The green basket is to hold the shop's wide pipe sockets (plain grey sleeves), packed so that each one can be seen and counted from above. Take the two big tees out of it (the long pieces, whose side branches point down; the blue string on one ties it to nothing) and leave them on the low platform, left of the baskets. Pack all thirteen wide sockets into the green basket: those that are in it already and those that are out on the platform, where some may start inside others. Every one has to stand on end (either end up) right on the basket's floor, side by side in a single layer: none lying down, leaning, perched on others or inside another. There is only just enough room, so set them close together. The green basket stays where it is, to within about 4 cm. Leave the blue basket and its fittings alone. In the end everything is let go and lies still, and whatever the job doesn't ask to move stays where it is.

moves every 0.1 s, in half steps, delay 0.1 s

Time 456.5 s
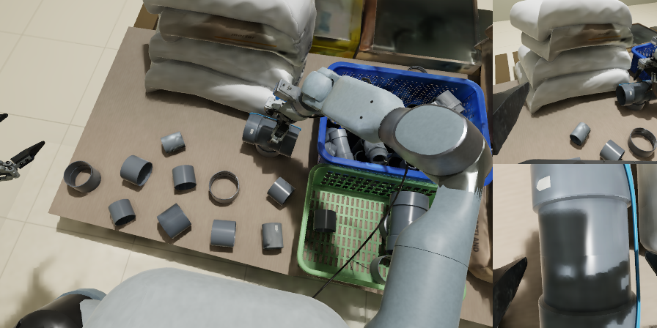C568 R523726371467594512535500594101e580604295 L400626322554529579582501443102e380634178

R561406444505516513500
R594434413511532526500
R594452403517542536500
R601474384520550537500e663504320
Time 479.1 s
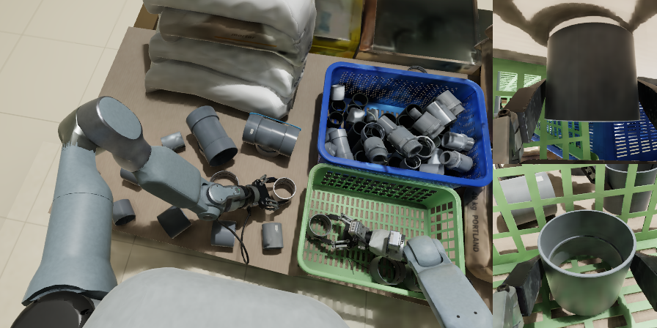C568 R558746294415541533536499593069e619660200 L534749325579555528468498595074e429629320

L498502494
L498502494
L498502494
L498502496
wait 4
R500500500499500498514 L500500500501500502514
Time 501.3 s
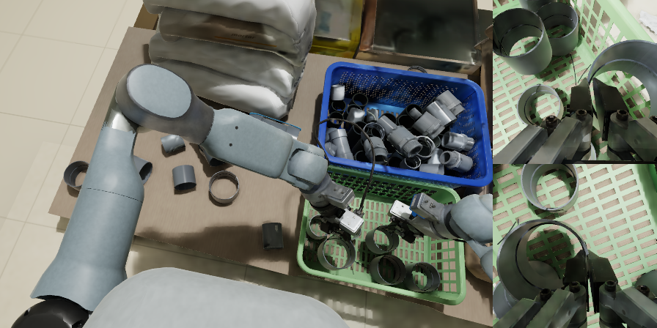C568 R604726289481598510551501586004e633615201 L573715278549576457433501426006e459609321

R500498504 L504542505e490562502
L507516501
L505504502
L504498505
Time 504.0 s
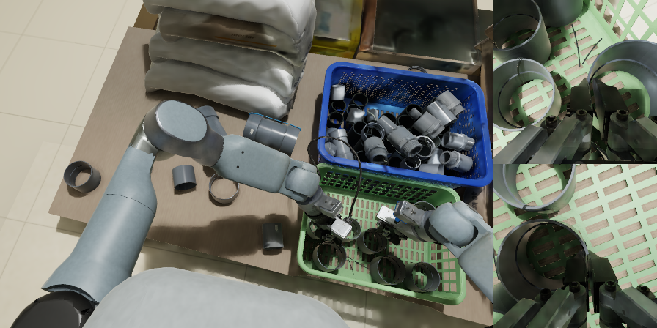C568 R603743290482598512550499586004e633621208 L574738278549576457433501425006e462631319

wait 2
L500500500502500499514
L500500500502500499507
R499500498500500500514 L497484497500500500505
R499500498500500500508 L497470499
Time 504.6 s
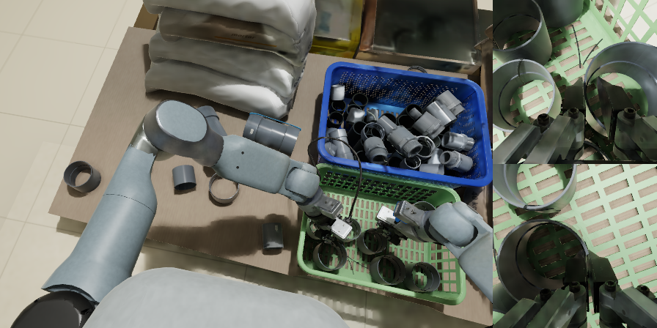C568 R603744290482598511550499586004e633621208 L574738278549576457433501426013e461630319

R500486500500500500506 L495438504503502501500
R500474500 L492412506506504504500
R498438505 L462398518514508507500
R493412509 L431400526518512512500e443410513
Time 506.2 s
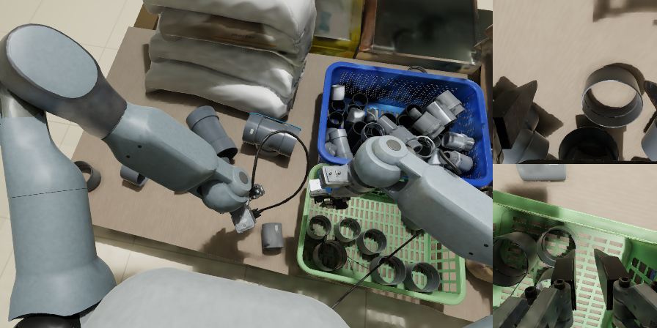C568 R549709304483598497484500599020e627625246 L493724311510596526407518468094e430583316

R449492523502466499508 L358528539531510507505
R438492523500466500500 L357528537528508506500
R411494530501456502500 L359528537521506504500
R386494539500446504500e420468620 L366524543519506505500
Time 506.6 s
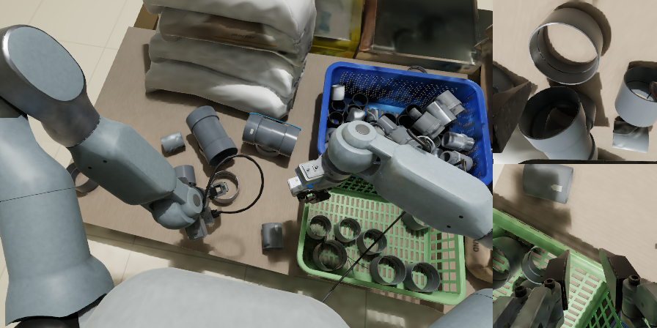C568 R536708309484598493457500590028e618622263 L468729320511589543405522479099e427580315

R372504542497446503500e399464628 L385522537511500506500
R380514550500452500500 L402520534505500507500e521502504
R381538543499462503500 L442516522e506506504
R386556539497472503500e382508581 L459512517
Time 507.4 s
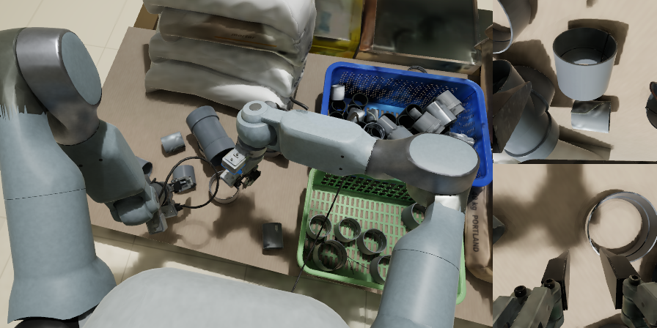C568 R496726321485598484424499565028e583624294 L447734327509588547404520481099e433579315

R493556505
R496538502
R498516501
R497506499
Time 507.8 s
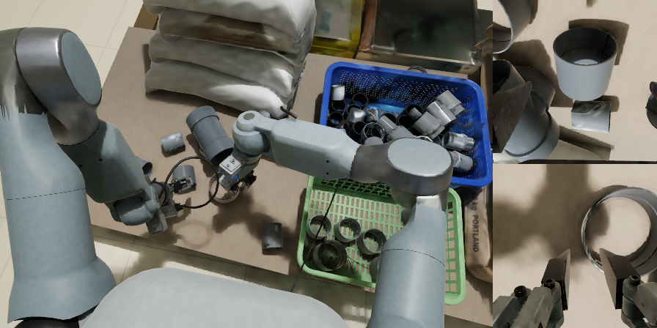C568 R494736321485598484424500565028e579630295 L447734327509588547404520481099e433579315

hold
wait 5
R497510499 L501512508
R495522498500498500500 L504524516
R493534494 L507548527
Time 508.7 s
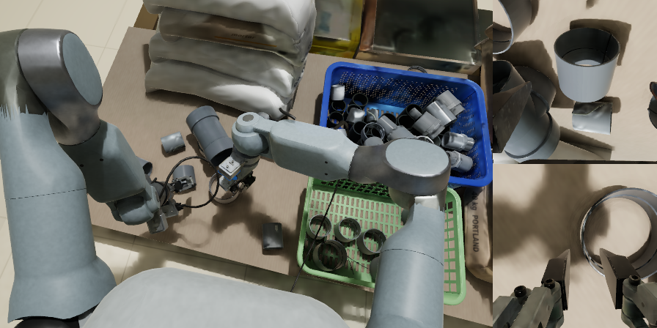C568 R494737321485598484424499565028e578631295 L448735328509587548404520481099e433581316

R493538494 L506564536
R495538493 L506562534
R498534494 L504554531
R498526496500500500492e497530493 L504536520
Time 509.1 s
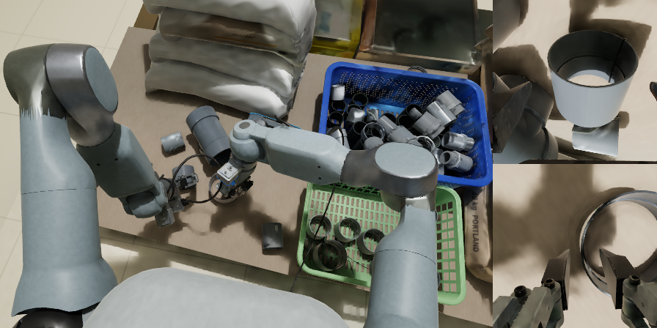C568 R492744320485598484424499565028e576635295 L449746334509587547404521481099e434590319

R499518498500500500492e499528492 L501522513
R497508497498500501474 L500510506501502502463
R501502502500500500478 L499506503501502502463
R499498503500500500488 L498502501500500500472e491500499
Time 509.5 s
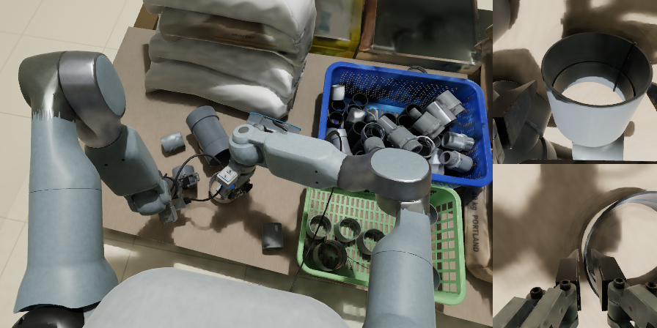C568 R492748319486598484423500564009e575639294 L450751336509587548404520481082e435595321

L498500501500500500488e488500498
L498500501500500500488
L498500501499500503488
hold
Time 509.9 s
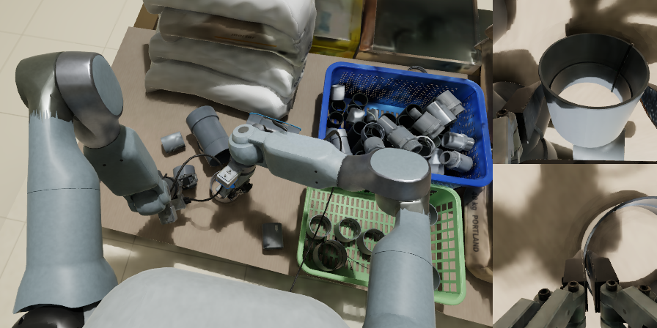C568 R492748320486598484423500564005e575639294 L450751336510587548404521482075e434595321

hold
hold
hold
R500488500
R500478500
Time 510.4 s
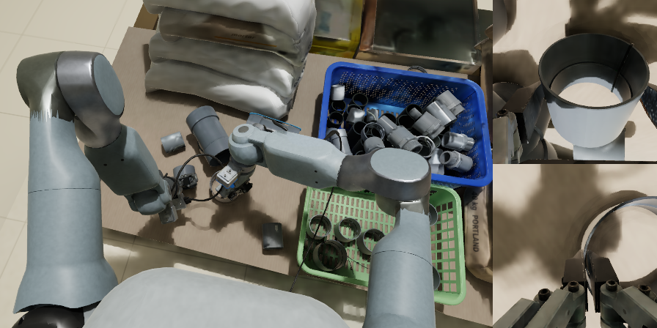C568 R492747320486598483423500564005e575639294 L450751336509588547404520482075e434595320

R505442502 L498488501
R513414501 L498478501
R535388496503502501496 L506448498492496497490
R556376488503504501496 L510424492481492497490
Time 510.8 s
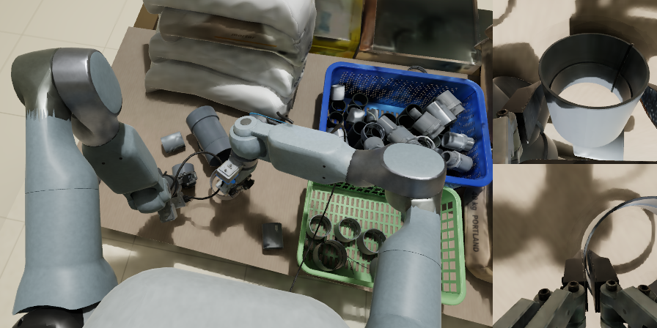C568 R495732318486598483424500565005e583631292 L449747335508589544404519480075e433587318

R587388481502512499496 L533396497469484493490
R602402475503518501496 L553386493459478489490e455370428
R620428465502524499496e615428422 L587400501456476482490e446414442
R625442463502528499496e611430408 L603424503454472478490
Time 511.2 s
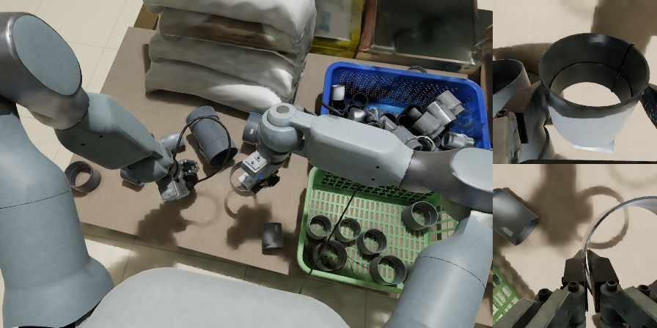C568 R515713314483598486433500574005e602619281 L458728331509598516410515459075e429569310

R635462461502530499496 L611452502455470475490
R639472460500534500496 L610472500458468472490
R628484460500534500496 L604492494459466469490e461564527
R621488463500532500496 L601502493461466469490e458578530
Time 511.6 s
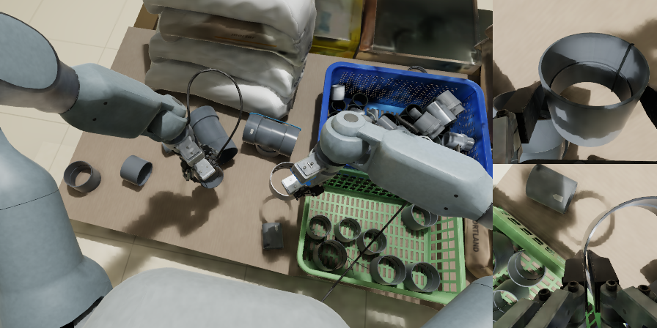C568 R539707308481598490450499586005e620612262 L477721328524596490423513437075e424570309

R594494472500528500496e546484403 L602508490462462466490
R571498479500524500496e530484425 L605508487465460463490
R587500475500528500496 L603512483469460461490
R616502467500536500496 L605512482471460462490e460600514
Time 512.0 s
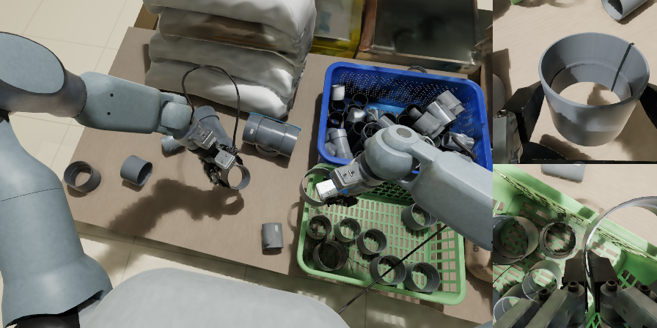C568 R558706302479598494468499595005e630610242 L498721326552582476447509416075e417586314

R636506463500538500496 L616520478475456461490e466612512
R637510460500538500496 L626526476478454457490
R641518463499538498496 L618544466482460462490
R641526463499536498496 L604558468485464469490
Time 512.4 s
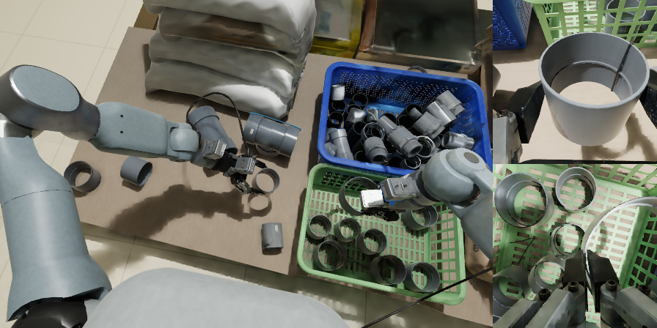C568 R584707295478598499493499600005e634611217 L522725324579559486479506402075e413607317

R631542465500530500496 L573564476491476478490
R623558467500528500496 L545566483494484485490
R588568472498520501496 L519552499499488492490
R560570477497514499496 L507536497498494496490
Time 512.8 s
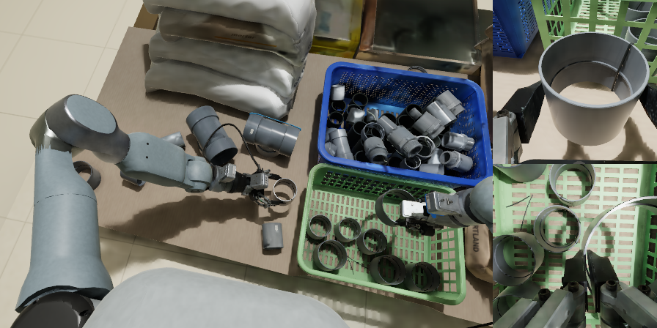C568 R608716290479598504513498599005e633613203 L535737320589546497496502400075e418627318

R527556487497508499496 L503514501
R511540491498506501496 L504502500
R500520496 L504496500
R502508495 L504498500
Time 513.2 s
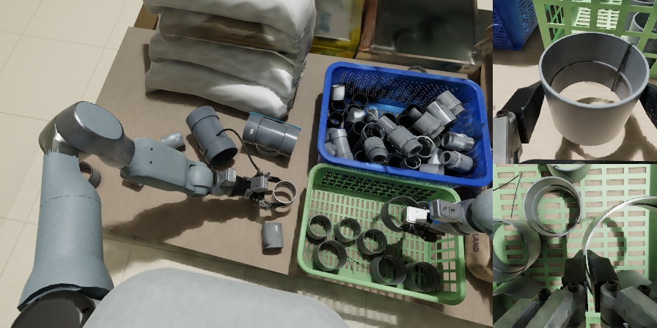C568 R614725288479598505518499598005e633613204 L535740320589546498497501400075e419631318

L504498500
L504498500
hold
hold
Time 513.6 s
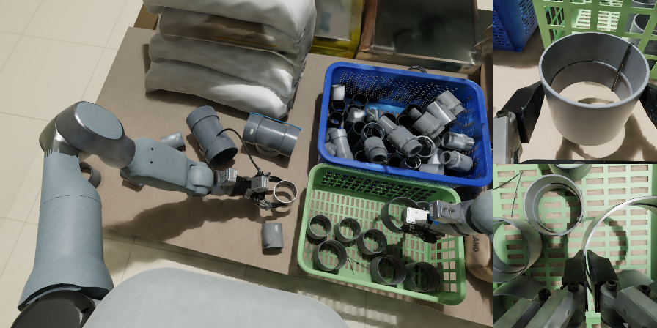C568 R614726287479598505519499598005e633613205 L535740320589545498498501400075e419632318

hold
R498512501 L499506498
R495522504 L498512496501500497490
R494546500497498499496 L497518497
R494562500 L497522497
R496568495 L498522501
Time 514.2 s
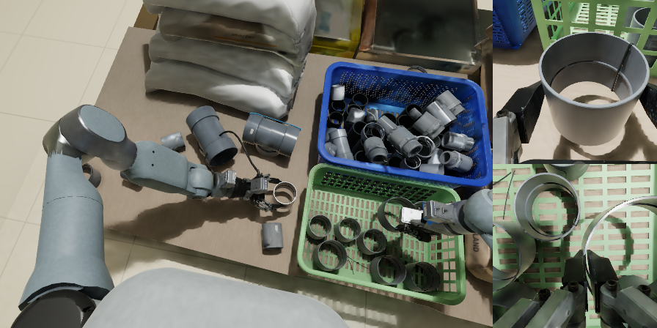C568 R613732289479598505518499598005e634614208 L535742320590544499498501400075e420634317

R501564493 L498524501
R504552494 L498520501
R502542495 L499516498
R500528496 L500510500
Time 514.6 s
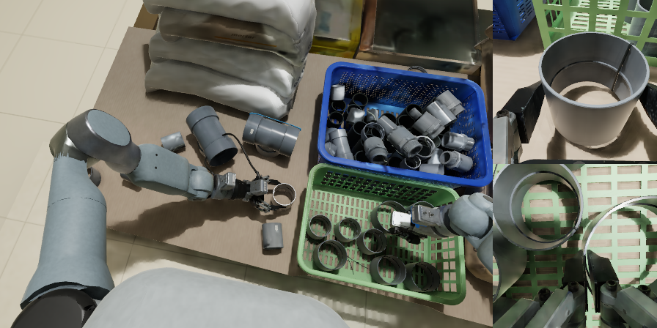C568 R613743289479598504518499598005e634615215 L535746320590544499498502400075e421637317

R500520496 L500508500
R501510497 L500506500
hold
hold
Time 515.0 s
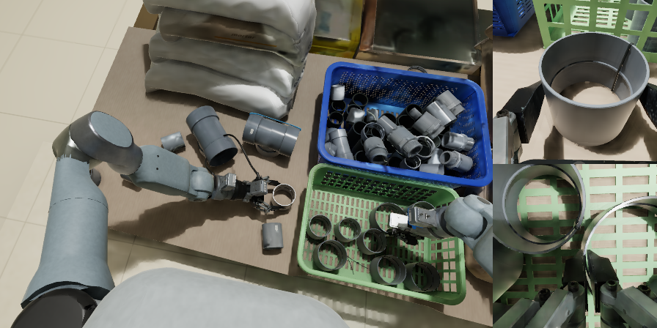C568 R613746288479598504518500598005e634616217 L535748320590544499498502400075e422638317

hold
hold
R500500500500500500514 L500498500500500500514
R500498500500500500507 L500498500500500500511
R500484500500500500505 L500486500500500500509
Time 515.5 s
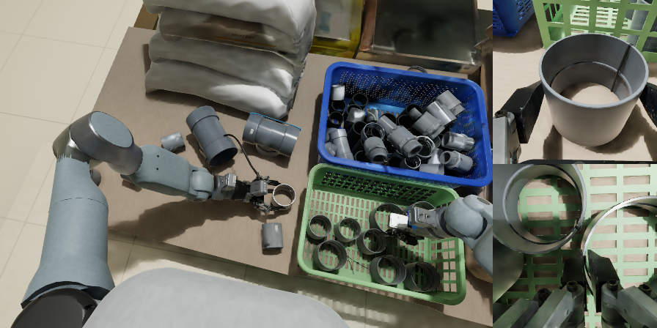C568 R613746288479598504518500598009e634616217 L535748320590544499498502400080e421637317

R500470500 L497472499
R492450508 L496440502
R484438513 L496414500
R446434531 L475396508
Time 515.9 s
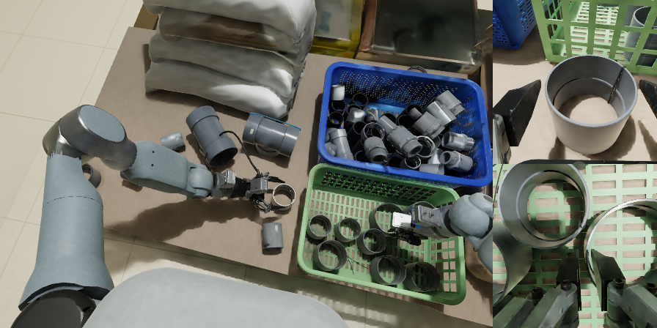C568 R612740288479598503519501598012e634615214 L535739320590544499498502400085e418631317

R416436543 L452392515
R384436555503482497504 L414416533500494504500
R375436558501468493500 L396434541500492506500
R369438559502456490506 L377462547498488512500e390452437
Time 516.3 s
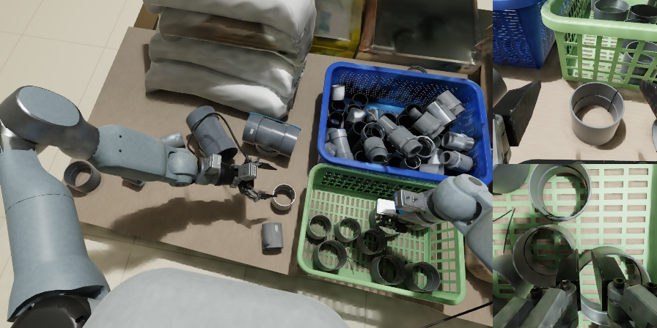C568 R596729295482598502513501599013e634613219 L523720325589545500499502400085e404615313

R377442558504450488500 L374474552499486513500e392464428
R400454546502454488509e479498600 L373484555499484513500
R420464537504460488507e476498583 L375490554499484513500
R429472532502466490508 L380502550497484514500
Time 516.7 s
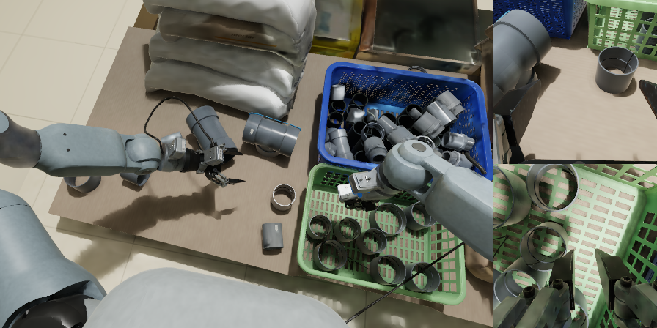C568 R574719306490600498481500598021e630612240 L498715335584553508508502400085e385607301

R424472531503466492505 L388506549500484515500
R407468547505464491500 L411506541499486513500e459496452
R384466555507462491500 L431506531498488510500e466502460
R370482563506476493500 L418506538498488510500
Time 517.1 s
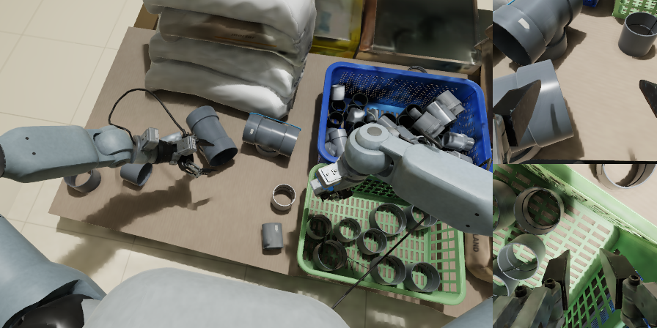C568 R557714313497600498457500590028e622610258 L478717343578561515517501402085e376604290

R372502562503492497500 L394510548499486513500
R393542551e412516597 L372520557498484516500
R415572542e419530577 L368524557497484514500
R457586522 L365530560496484512500e485514480
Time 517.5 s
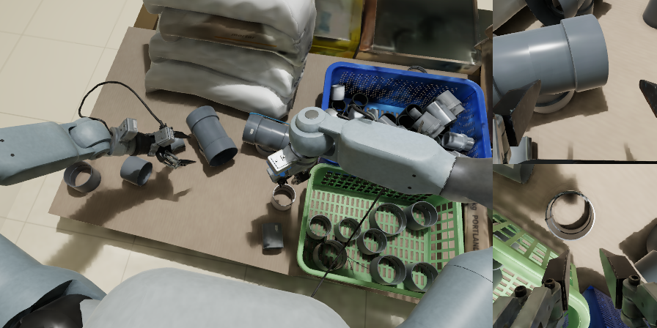C568 R532717324499600501450499587028e606611280 L458719352571567520525502403085e371604284

R480584508 L366536558496486510500e492520492
R497562503 L377548553499490507500
R500540500 L386556549500494504500
R501518502 L414564533
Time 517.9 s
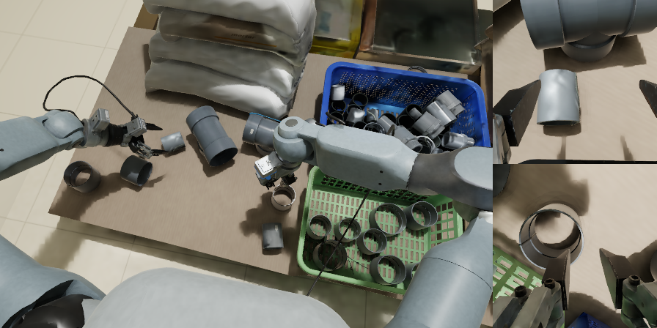C568 R528732326499600500451499587028e599619286 L432728363567571523531501405085e371608285

R500506500 L437564526
L468552511
L482538503
L494518500
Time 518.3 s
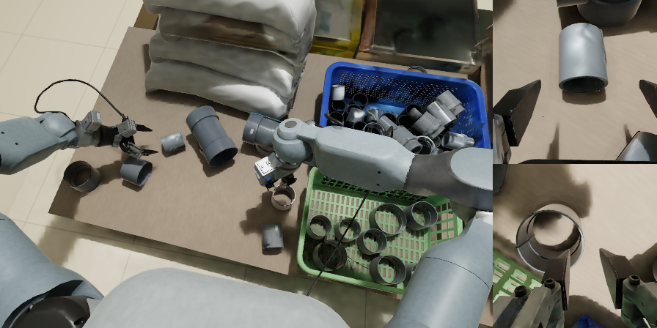C568 R528733326499600500451500587028e598620286 L425737366565572523532501405085e375613291

L496506502
hold
hold
hold
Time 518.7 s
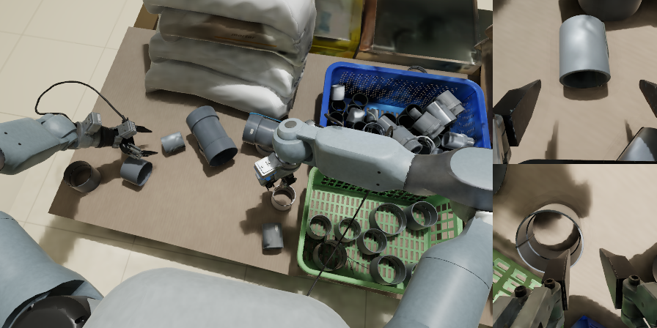C568 R528733326499600500451500587028e598620286 L424738366565572523532501405085e376615292

hold
R502510499 L509508505500498500500
R502520499 L517518510500496500500
R504540498 L534536514500496500500
R502554499 L542550517500496500500
R503554497 L540548514
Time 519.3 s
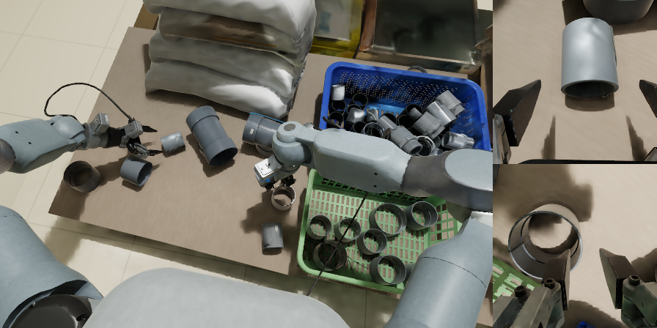C568 R528737327499600501451499587028e598622286 L429743369565572525535502406085e379617295

R503546497 L531540511
R504530498498500501492 L517526510
R501518497498500501492 L511516506e524504521
R502508499500500500474 L502508506500498500466e518496516
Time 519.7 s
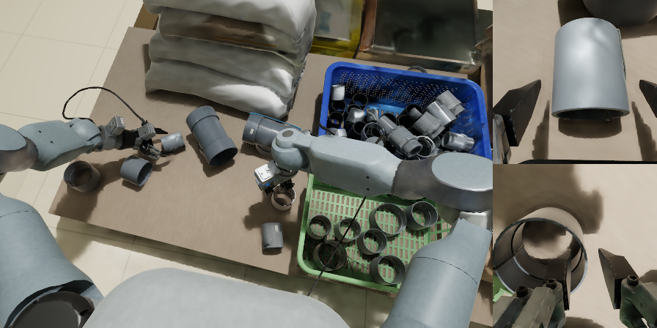C568 R528745326499600500451500587024e596627286 L435749371565572525535501406085e385622300

R500506500500500500478 L497506499499500503466
R502504499500500500488 L493502499499500503474
L497500499501500502492
L499502498500500500492
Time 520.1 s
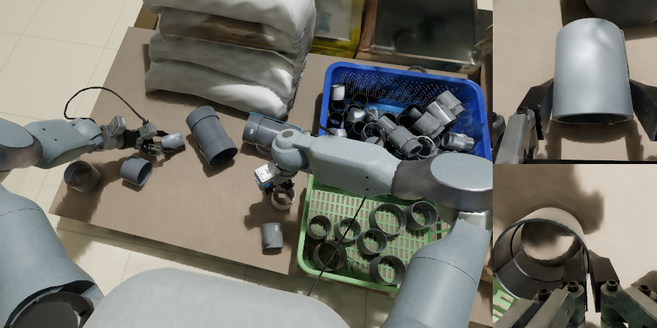C568 R528746326499600500451499587005e596627286 L436750372564572526535502407059e387622302

L499502498500500500492
hold
hold
hold
hold
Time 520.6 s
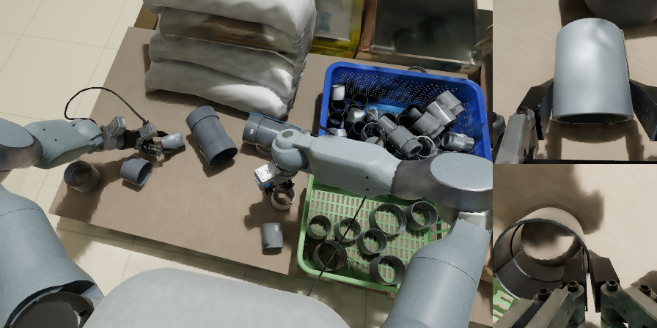C568 R528746326499600500451499587005e596627286 L436750371565572526535502406059e387622302

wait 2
R501492497 L499490498
R501480497 L499478498
R502448499 L502448499498510501490
R501422502 L504424500498520501490
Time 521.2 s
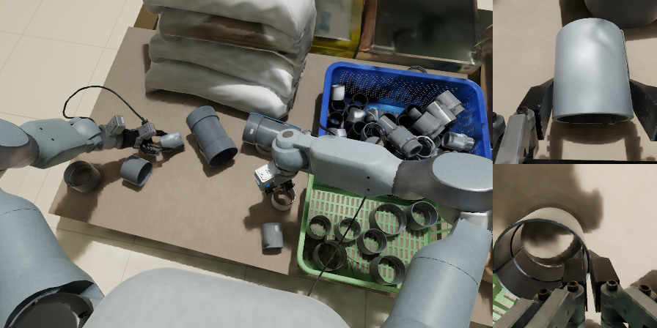C568 R528743325499600500450500587005e597625286 L435748371564573524534501406059e386619301

R502386504 L513388505501536497490
R505366496 L518368497503552497490
R517356489 L530366499504562498490
R527358476 L544374497504568500490
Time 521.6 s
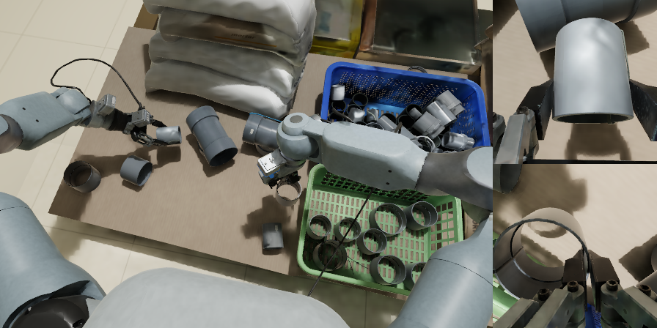C568 R530722324499600499451500587005e602614283 L438727367569572502504499400059e386610302

R547388457e553416441 L563400491506570504490e550482538
R559414443e556424427 L572424485507570506490e557488539
R582468421 L587450475508570508490
R590504409 L590474471512570512490
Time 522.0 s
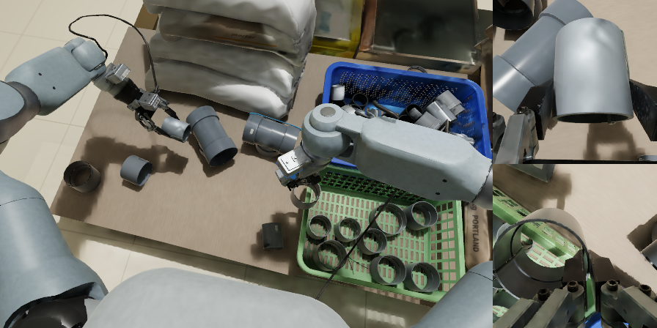C568 R543702314499600501451499587005e615600267 L452708361556576467449500414059e399605310

R593530396 L586494467514568514490
R592534397 L585504465517568515490
R592536397 L582512462521568515490e567476522
R592536397e546518360 L582512462523566514490e560474514
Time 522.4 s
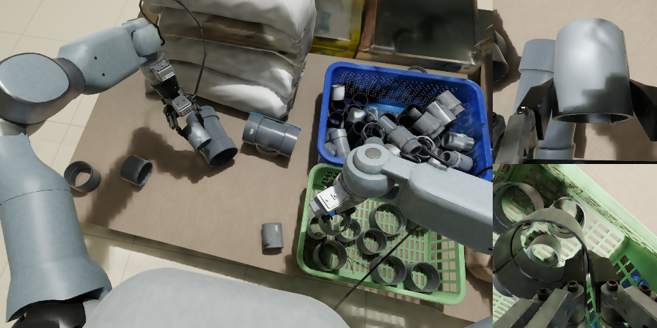C568 R560708297499600501450499587005e627601246 L466710356530586458418501443059e414600317

R585540402e533524361 L588510461528564510490
R581542408 L587510460532566509490
R561544427 L579510456535562505490
R544544445 L577512457538560502490e510480498
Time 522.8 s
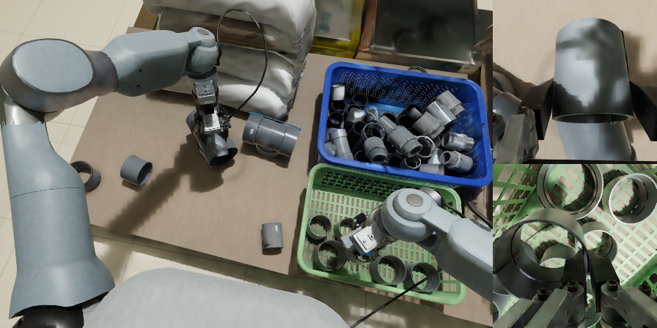C568 R578717279500600501450499587005e634606219 L481713350504596472401500486059e425593319

R522534469 L579510454540560497490e497490497
R509526481 L587510449539558490490
R504514494 L581512449540558488490
R503506497 L579514450540556486490
